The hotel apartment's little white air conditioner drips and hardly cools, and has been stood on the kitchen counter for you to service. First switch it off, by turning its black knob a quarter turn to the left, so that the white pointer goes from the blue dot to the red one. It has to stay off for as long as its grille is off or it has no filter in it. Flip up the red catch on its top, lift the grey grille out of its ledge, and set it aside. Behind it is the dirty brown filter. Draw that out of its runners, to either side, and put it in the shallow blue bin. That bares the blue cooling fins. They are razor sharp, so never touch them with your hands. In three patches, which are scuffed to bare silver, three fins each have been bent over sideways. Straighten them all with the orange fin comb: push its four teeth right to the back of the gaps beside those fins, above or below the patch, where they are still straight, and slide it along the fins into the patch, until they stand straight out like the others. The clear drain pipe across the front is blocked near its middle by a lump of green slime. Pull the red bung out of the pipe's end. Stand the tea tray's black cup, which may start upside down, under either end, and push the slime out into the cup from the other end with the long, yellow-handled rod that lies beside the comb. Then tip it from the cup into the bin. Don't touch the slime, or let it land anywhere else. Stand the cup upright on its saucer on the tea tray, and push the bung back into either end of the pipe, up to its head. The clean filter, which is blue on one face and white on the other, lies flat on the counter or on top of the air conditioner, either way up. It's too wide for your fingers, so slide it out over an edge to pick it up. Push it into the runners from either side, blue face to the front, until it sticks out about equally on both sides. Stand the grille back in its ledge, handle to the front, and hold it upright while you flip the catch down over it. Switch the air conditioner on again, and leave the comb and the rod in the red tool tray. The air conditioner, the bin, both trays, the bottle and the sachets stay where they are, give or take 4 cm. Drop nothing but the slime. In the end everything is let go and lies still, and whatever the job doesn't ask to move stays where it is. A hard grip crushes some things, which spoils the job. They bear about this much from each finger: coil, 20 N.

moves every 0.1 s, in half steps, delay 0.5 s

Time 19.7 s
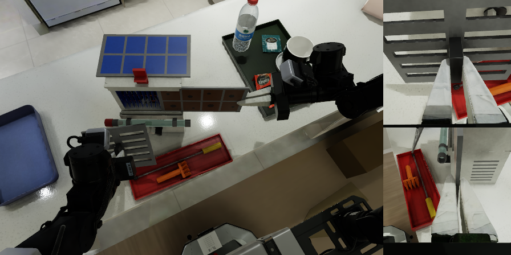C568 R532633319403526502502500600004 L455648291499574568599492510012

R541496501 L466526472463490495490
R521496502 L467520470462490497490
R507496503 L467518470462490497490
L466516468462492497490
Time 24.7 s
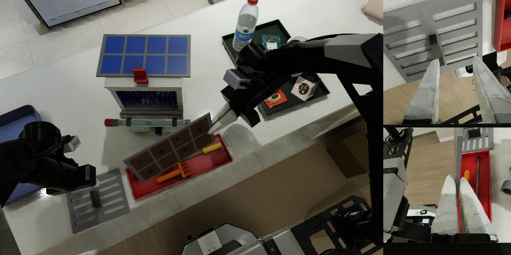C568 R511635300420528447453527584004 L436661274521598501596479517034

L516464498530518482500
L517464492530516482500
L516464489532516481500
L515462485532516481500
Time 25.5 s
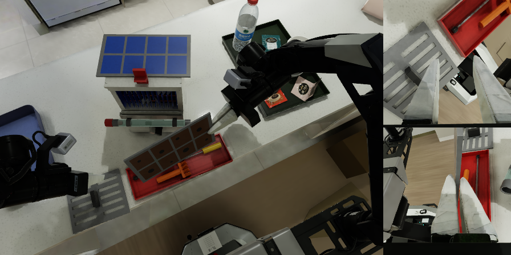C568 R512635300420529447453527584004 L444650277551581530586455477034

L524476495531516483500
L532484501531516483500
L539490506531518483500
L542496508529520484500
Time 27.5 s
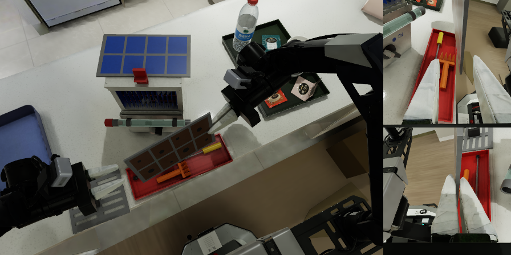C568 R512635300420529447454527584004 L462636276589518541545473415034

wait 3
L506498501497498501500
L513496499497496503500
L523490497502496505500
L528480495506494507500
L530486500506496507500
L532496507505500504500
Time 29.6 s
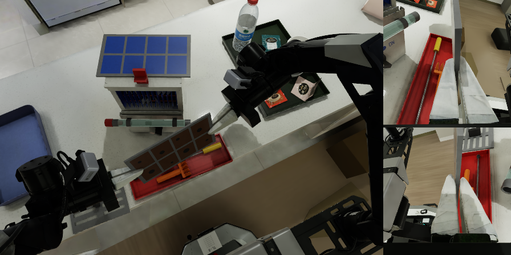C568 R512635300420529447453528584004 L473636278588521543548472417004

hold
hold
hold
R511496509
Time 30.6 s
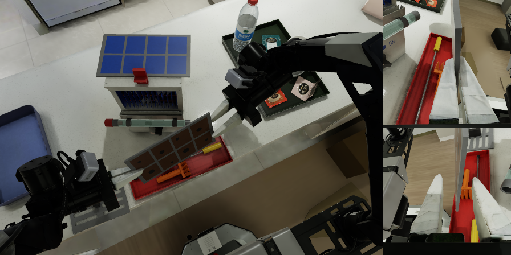C568 R513634301420528446453527584030 L473636278588521543548472417004

R543502547502516496540 L464500497489484495497
R547508551504520495540 L459494489489484491497
R552508555505522493540 L453492482487482490497
R539502536504516495537 L468488488493488495497
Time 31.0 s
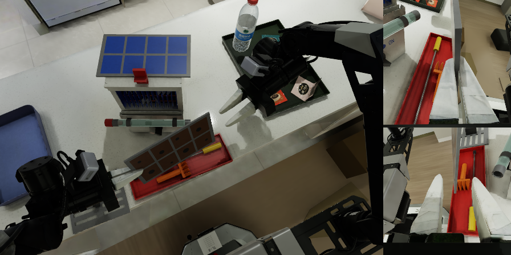C568 R521632308419528449456527585030 L472637278587521544549469418004

R538504534504516495525 L470486483494486493497
R545510542504520495510 L463484475491484490497
R556512551505526493500 L455484469490482487497
R541508535504518495500 L468488479492486492497
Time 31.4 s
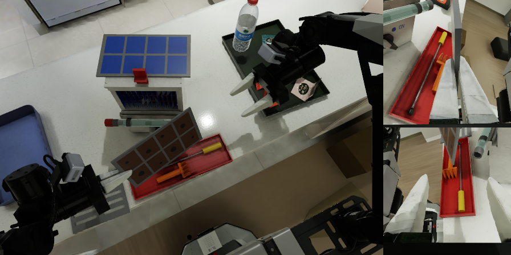C568 R530633318414532459467527590068 L465638277583522551555458428004

R540506533506516496500 L471488481494486493497
R546512540507520494500 L466484479491482490497
R560514548507526494500 L461482474490480489497
R541508531504516495500 L470486483496486494497
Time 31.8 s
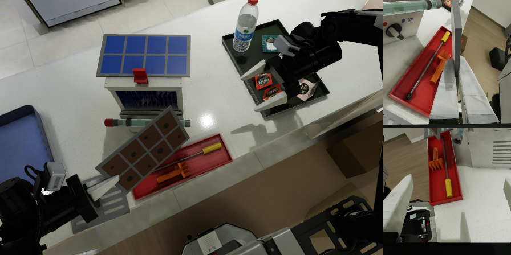C568 R538634326411535471480525595098 L458636274579520558559450437004

R542504529504516495500 L472486490494488493497
R549504539507520494500 L466488492491482492497
R562504549509526493500 L458484492489478491497
R564502548511528494500 L455484498491478492497
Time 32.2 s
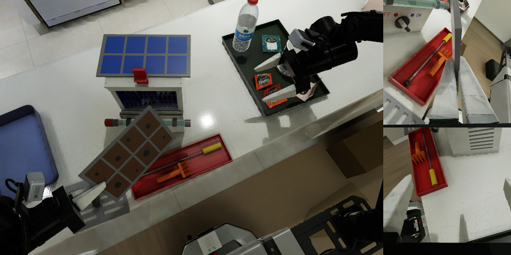C568 R547637334409539485494523597098 L452635270574519565561441448004

R564500543511526494500 L453484503489478491497
R565496541511524494500 L452486505491478492497
R564500543509526495500 L453484508492478492497
R564502543509526495500 L451484512492476494497
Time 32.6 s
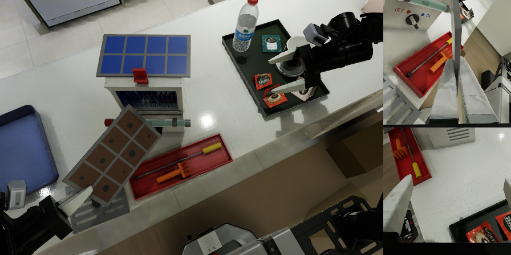C568 R556638342409542499508519598098 L446633268568519571562433459004

R565506541508526492500 L451484513492476494497
R542504525504516495500 L466484509497486497497
R537514525504514495500 L466486509499488497497
R545526533502518495500 L458488512495482491497
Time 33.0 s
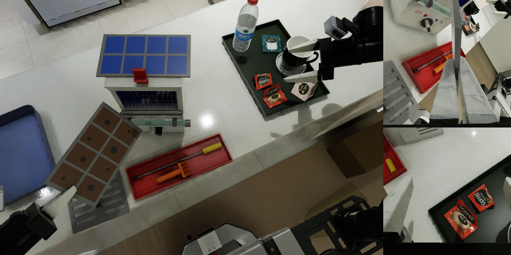C568 R569638351412545518526512596098 L437632268559521578560424475004

R554536541502522495500 L448490514493478491497
R540530528502516496500 L463494510495484496497
R538534523502514496500 L460496511496484494497
R544538528500518496500 L453498512494480489497
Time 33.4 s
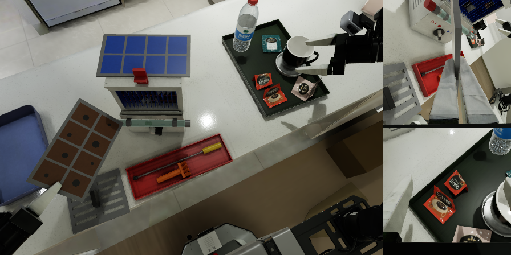C568 R580639358418547532540507591098 L430631270550523584558420488004

R555546535500522496500 L443500515494478489497
R537534520499514497500 L463500510496486494497
R539522515501514498500 L452504510495480491497
R553514519503520497500 L435506513493472482497
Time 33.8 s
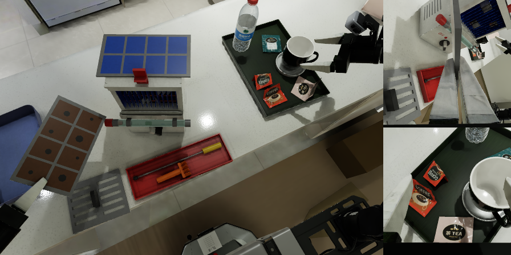C568 R588644365424548543551503586098 L423630271541524588554416498004

R543510512503516497500 L422514514494466480497
R519508502500506500500 L425520511494466480497
R499506497 L431524507494466480497
R496502498 L434526506494468480497
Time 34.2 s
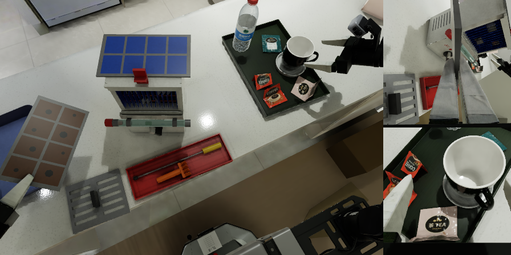C568 R596650370430550551560502580098 L415630273532525591546412508004

L439528504494468478497
L442530503496466479497
L445534500496466479497
L449538497497468477497
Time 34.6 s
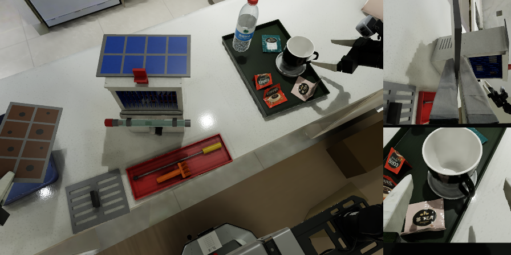C568 R603651372435550558567500575098 L402633275516527595528407522004

L450544500499468478497
L451548503500468480497
L466550513500482489497
L480548520500494496497
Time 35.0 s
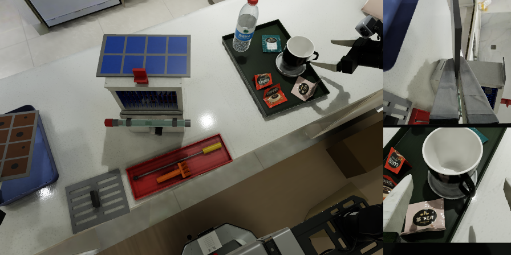C568 R603651372435550558567500575098 L391638276498530596507405530004

L484538521
L488524517
L491516516
L491514516
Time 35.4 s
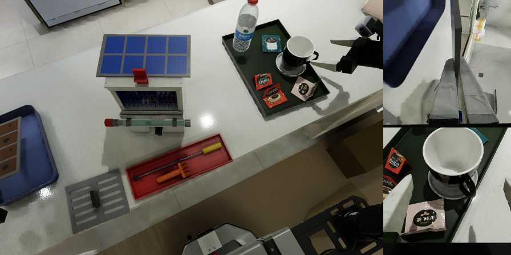C568 R603651372435550558567500575098 L382647276483532593486406530004

L490516513
L493514512
L491512511
L493510512
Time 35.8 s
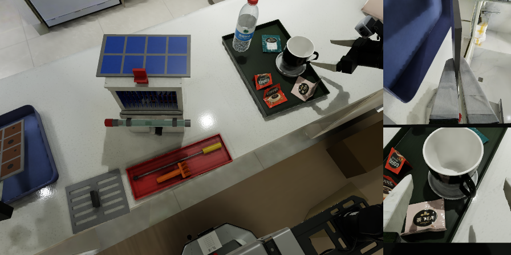C568 R603651372435550558567500575098 L379654278482533593483406530004

L493512510
L494508508
L495504507
L496498505
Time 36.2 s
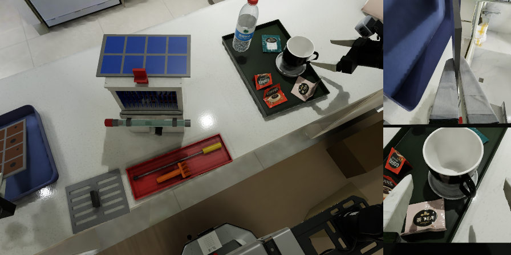C568 R603651372435550558567500575098 L378657280482533593483406530004

L496496505
L496498505
L496498505
hold
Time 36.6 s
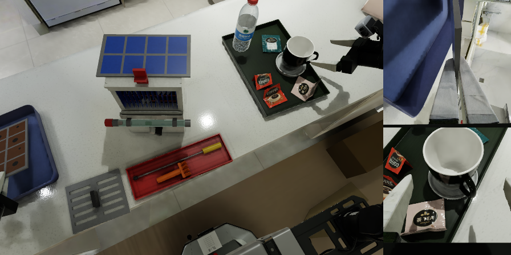C568 R603651372435550558566500575098 L378659281482533593484406530004

hold
hold
hold
R482508512501496498500 L500516500
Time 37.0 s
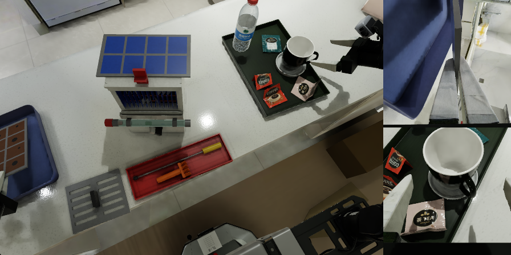C568 R603651372435550558566500575098 L377659282482533593484406530004

R462514523501492498500 L500532500
R453522532501492498500 L501534498495498498497
R456524535 L500526496488498493497
R466524533 L500512496482500490540
R469522530 L501514492473500486540
R478518525 L503508493471500485530
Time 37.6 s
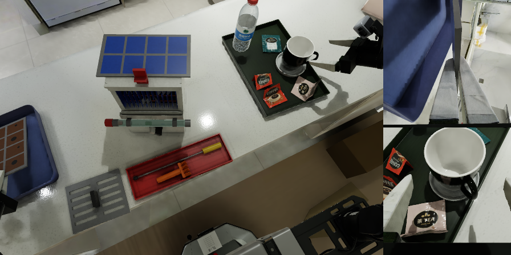C568 R601652373434550557565500576098 L377660282481532593485406529004

R480514522 L499492497474500489511
R489508515503500499460 L500496496473500486500
R498502510503500499460 L500498496471500485500
R500500504500500500471 L499494497473500488500
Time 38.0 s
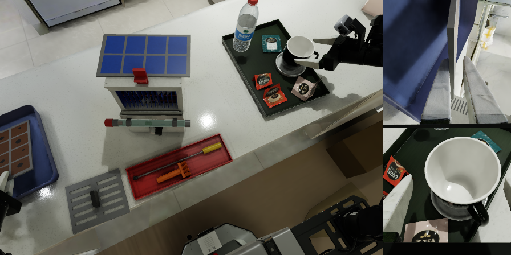C568 R592657378433550554563501577098 L377666281482541589479410538023

R503500503500500500471 L499492497474502489500
R503470503502500501470 L506462485485502494500
R503440503 L510432472
R491422496503496499490 L524414471501504503500
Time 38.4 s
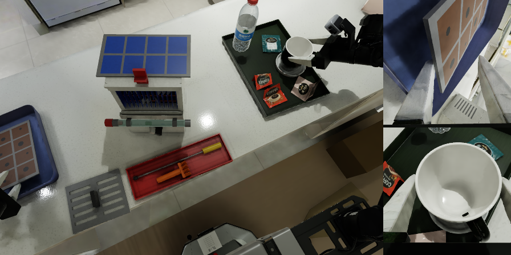C568 R589659381433550555563500577088 L378669280488560579470422554043

R477404497507492499490 L536414477502510505500
R457420483508484501490 L545442487501518507540
R439444469505478502490 L546460498500522511540
R434464460499478502490 L548474506500522511540
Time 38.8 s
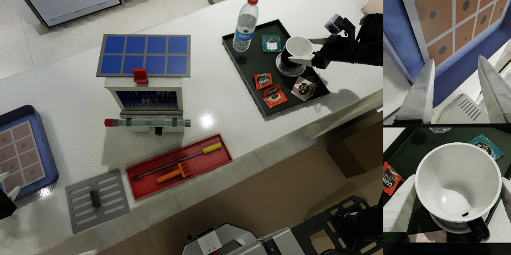C568 R589659381433551553563502577089 L379666278493571570465433565044

R455474474501486503490 L540482504499516506524
R457472475503484503490 L538482503501516507511
R450472465504480502490 L540480502502520510500
R440472457499478502490 L548478506504522511500
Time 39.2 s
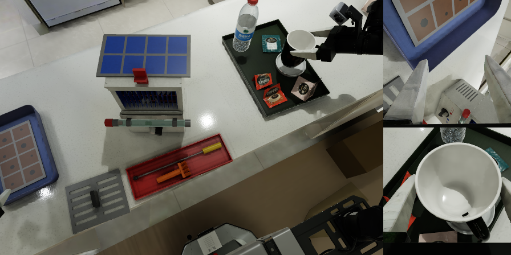C568 R584648377429552548558504581089 L383652276494569572475429566066

R450470469503482503490 L535482504501516507500
R453472468503482503490 L536484503501516507500
R451472461503480503490 L541482505504520511500
R444470454501478503490 L547476507505522513500
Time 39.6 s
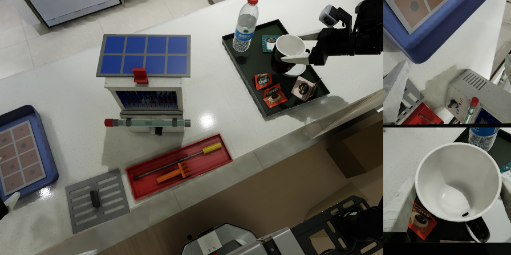C568 R574646370424552538549507587089 L390649278498569573488428568098

R453474467503482503490 L536484503503516508500
R456476466501482503490 L536484503503516508500
R452476460502480501490 L540486502504520511500
R445472452501476503490 L549482504505522513500
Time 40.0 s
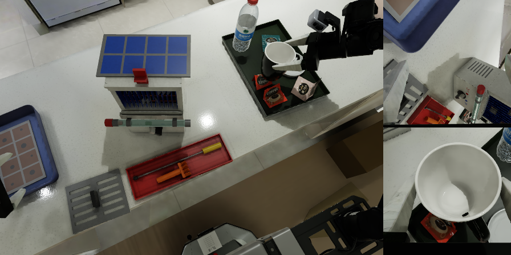C568 R565645362419553527537510592089 L396646279503567574501426567098

R454472465503482503490 L537486501502516510500
R461474464501484503490 L538486499503516508500
R459474454501480503490 L541486501504518511500
R450474443498478504490 L549484502505522513500
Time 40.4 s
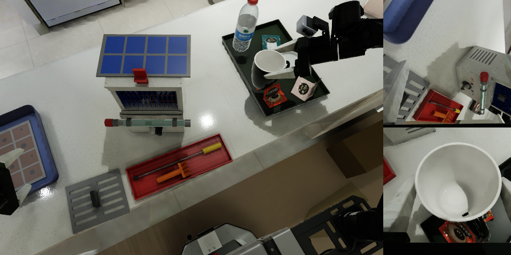C568 R556643354417553515525513596089 L403643281507565576515424564098

R459474460500484504490 L539488500504516511500
R464476458501484503490 L538490497505514509500
R461476448499480502490 L545490498504518511500
R455474439497476503490 L553488499505522513500
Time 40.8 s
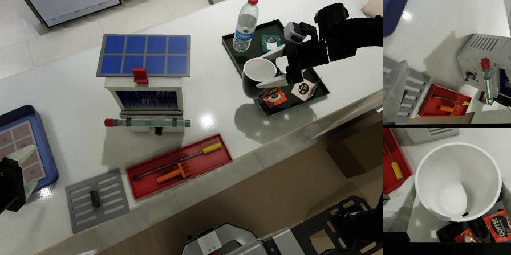C568 R548642345415553503513515598089 L410641283511563577529424559098

R465476456498482504490 L538490497505516509500
R465476461500484504490 L539492495505514509500
R459478454500480504490 L546494494506518511500
R449474441499476506490 L555492494505522513500
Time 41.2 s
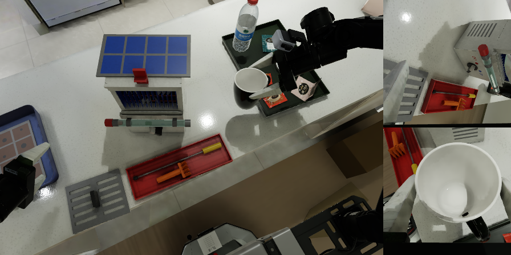C568 R540640335416553491501518598089 L417639284515561577541425552098

R460478456499482506490 L541496492503516508500
R457480464502482505490 L542496490505516509500
R448480464503480508490 L547498488506518511500
R435480459507474509490 L557498485505522513500
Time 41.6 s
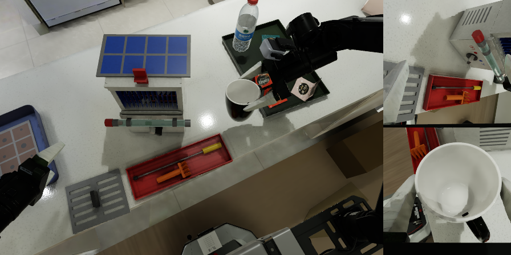C568 R533639325418553479489522597089 L425637285520559578552426543098

R451482468505480509490 L542498488503516508500
R452482470505482509490 L541498487505514509500
R445478465506480511490 L547500483506518511500
R436476457507476514490 L558500482508522512500
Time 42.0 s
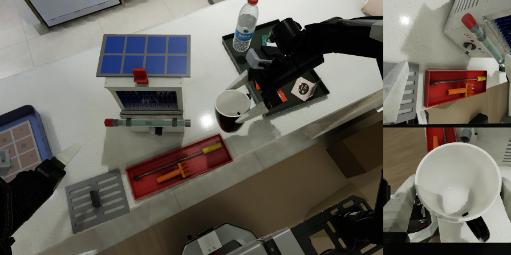C568 R525637316420551467476522594089 L433636285525558578562429533098

R453480467504482511490 L539500484505514509500
R465480465503484508490 L548502484506520511500
R469476456501484507490 L563502481511528516500
R475476463501486507490 L554500482506520511500
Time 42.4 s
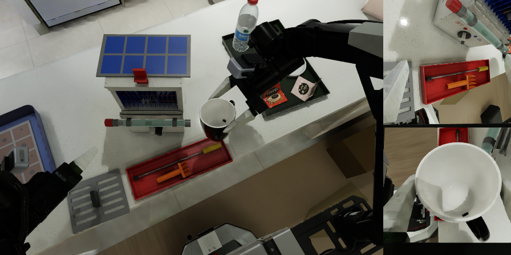C568 R516635309424549458462519591089 L441636284530556577571433522098

R485480480501492507490 L555504485508520512500
R496486500 L564504489514528517500
R499488506 L578506492518532519500
R498488504 L576508500516530518500
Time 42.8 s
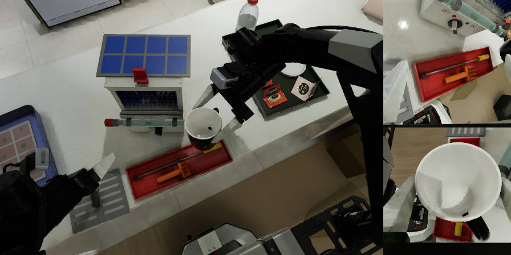C568 R507634302428547449451516585089 L451636282535555576578438508098

R498488504 L575508513518528519500
R498490504 L573512523518526519500
R499490502 L547510516512518512500
R500494500 L547508518512516512500
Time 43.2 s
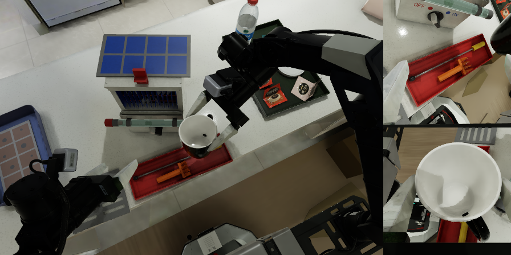C568 R505633297430546445446516583089 L462635281542551575584448488098

R500496500 L556506522518518514500
L551508518513516510500
L549508508509516508500
L541504505510514511500
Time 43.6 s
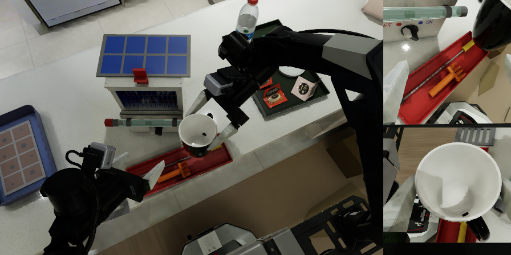C568 R505632298429545446446515583089 L476635284550546573586462466098

L540504504511512509500
L534506502508510508500
L522510501504508506500
L517508496503506503500
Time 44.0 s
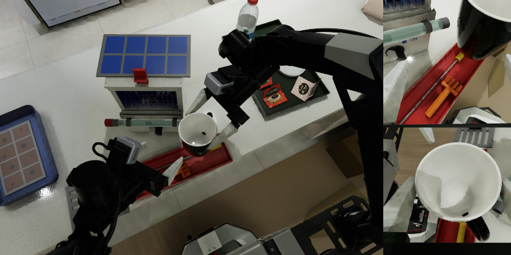C568 R505631298429545446446514583089 L486635288555542572584473453098

L514506493503506503500
L515508491502506505500
L515510491502506505500
L516510489500506504500
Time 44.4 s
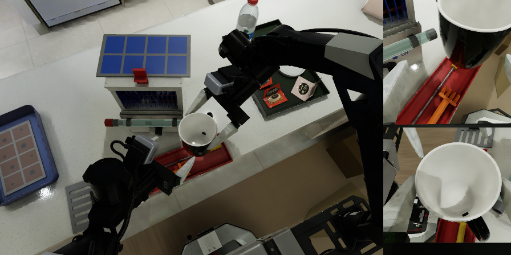C568 R505631298429545446446514583089 L492634290558539572581481445098

L514512489500506504500
L508512491498504504500
L503514493
L500514496
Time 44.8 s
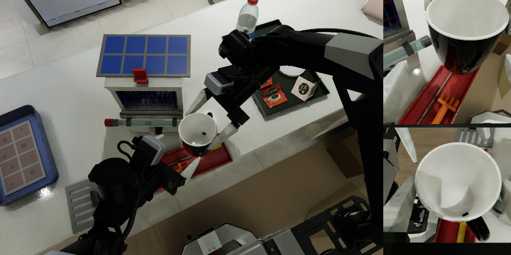C568 R505631298429545446446514583089 L495633290560537571579485441098

L498514495
L498514495
L498512495
L499510497
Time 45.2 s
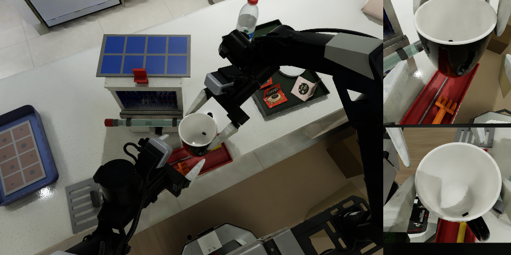C568 R505631298429545446446514583089 L498632289561536570578488438098

L499506497
L499504497
hold
hold
hold
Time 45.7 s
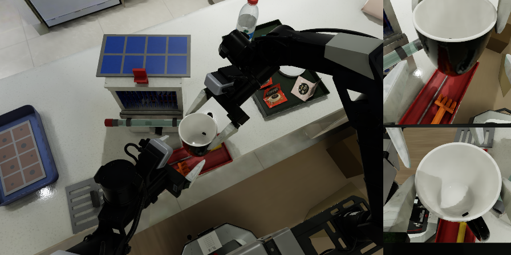C568 R505631298429545446446514583089 L498633289561537570578488438098

hold
L512508516
L528516532
L539526541503500499500
